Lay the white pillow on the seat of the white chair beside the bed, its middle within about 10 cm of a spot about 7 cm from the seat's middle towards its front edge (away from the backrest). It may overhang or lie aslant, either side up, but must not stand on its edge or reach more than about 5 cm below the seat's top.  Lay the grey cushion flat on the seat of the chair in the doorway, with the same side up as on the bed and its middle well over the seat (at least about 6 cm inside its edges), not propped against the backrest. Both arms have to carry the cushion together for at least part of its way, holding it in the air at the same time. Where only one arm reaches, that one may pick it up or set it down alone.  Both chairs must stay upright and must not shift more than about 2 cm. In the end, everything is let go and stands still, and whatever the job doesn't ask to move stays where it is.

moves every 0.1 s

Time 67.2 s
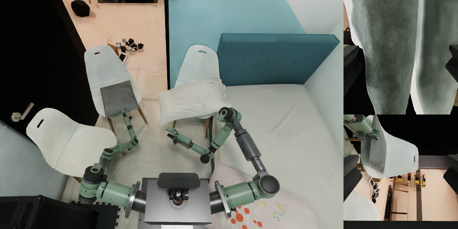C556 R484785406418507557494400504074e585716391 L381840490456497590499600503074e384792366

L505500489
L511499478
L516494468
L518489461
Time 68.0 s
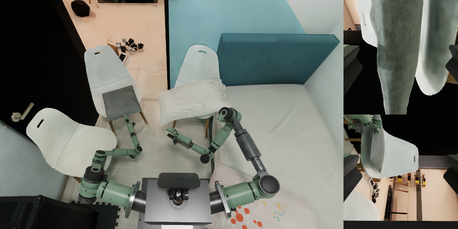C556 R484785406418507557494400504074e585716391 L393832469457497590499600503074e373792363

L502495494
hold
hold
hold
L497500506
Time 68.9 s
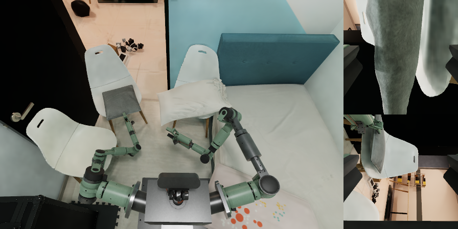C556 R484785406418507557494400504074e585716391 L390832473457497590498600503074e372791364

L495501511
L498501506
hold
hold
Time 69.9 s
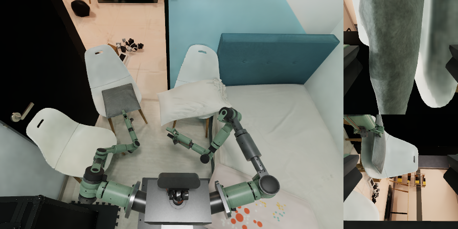C556 R484785406418507557494400504074e585716391 L386833482457497590499600503074e375789366

L491500520
L491501520
L492502517
L493503515
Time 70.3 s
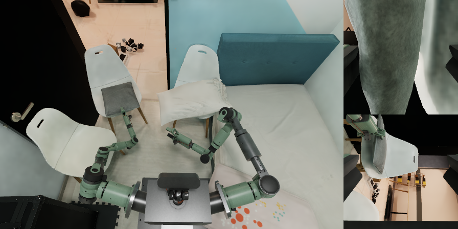C556 R484785406418507557494400504074e585716391 L382834490456497590499600503074e378789368

L497507509
L500510502
L501513498
L501514497
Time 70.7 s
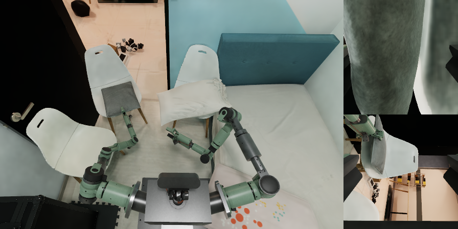C556 R484785406418507557494400504074e585716391 L381836492456496590499600504074e382790368

L502514497
L502514497
L502513497
L502513497
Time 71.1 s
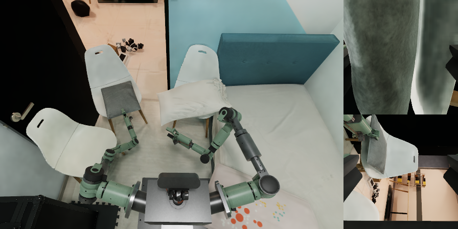C556 R484785406418507557494400504074e585716391 L382842490456495590499600505074e388794365

L502509498
L502504499
hold
hold
L500495500
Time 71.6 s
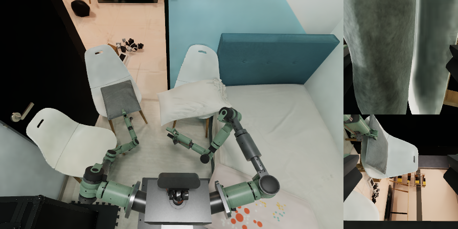C556 R484785406418507557494400504074e585716391 L382843490456496590499600505075e390795364

L500490500
L499493500
L499497500
hold
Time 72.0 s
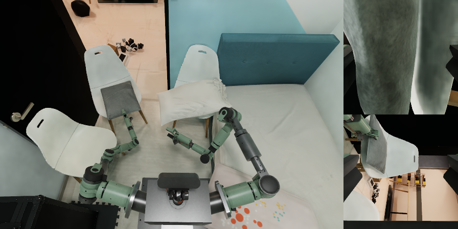C556 R484785406418507557494400504074e585716391 L383842489457496590499600504075e387793365

hold
hold
L504500492
L508500484
L509499481
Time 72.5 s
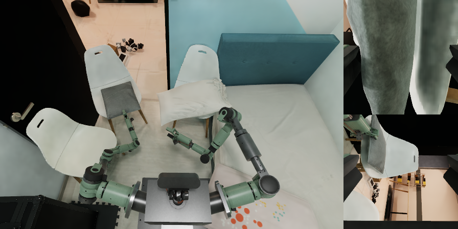C556 R484785406418507557494400504074e585716391 L385841487457496590499600504075e385793365

L508500480
L510499476
L512499473
L514500469
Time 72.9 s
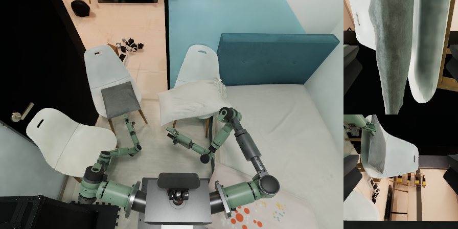C556 R484785406418507557494400504074e585716391 L390841475457496590499600504075e380794362

L515501466
L511501473
L507501482
L503500492
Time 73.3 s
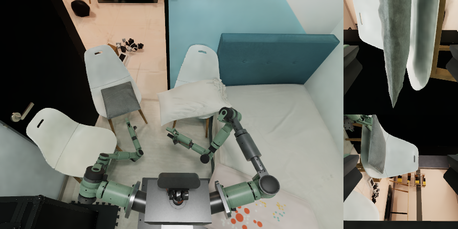C556 R484785406418507557494400504074e585716391 L394841465457496590499600504075e378796359

L500500498
hold
hold
hold
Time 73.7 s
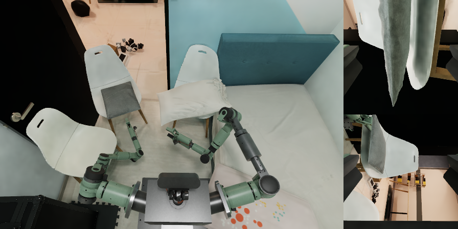C556 R484785406418507557494400504074e585716391 L394841465457496590499600504075e378796359

hold
hold
hold
hold
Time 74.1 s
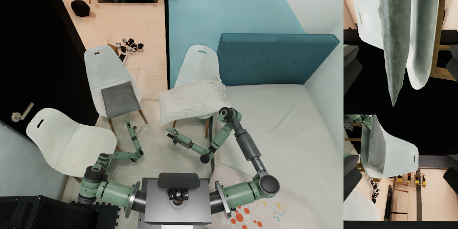C556 R484785406418507557494400504074e585716391 L394841465457496590499600504075e378796359

hold
hold
hold
hold
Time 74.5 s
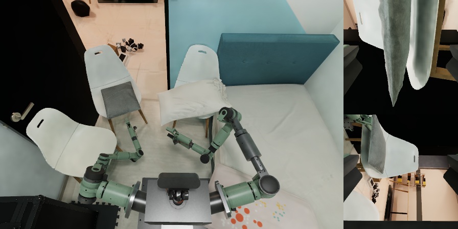C556 R484785406418507557494400504074e585716391 L394841465457496590499600504075e378796359

done
